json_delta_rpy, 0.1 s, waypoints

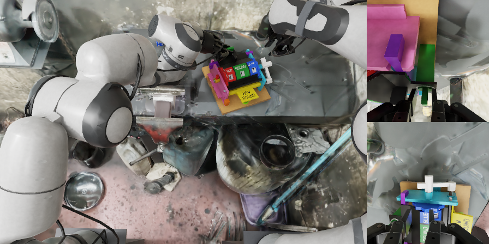R 667 -304 194, 13 14 -98, -92 -34 -17, 30. L 725 -170 109, 24 -76 -61, 94 33 -4, 26. Camera 72 -2 922, 39 0 -92, 2 -100 1

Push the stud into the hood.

{"right": {"position": {"x": 0.9, "y": -0.2, "z": -0.4}, "rotation": {"roll": -0.2, "pitch": -0.3, "yaw": 0.0}}, "left": {"position": {"x": 1.7, "y": -0.5, "z": 6.0}, "rotation": {"roll": -0.2, "pitch": -0.4, "yaw": 0.6}, "grip": 0.29}}
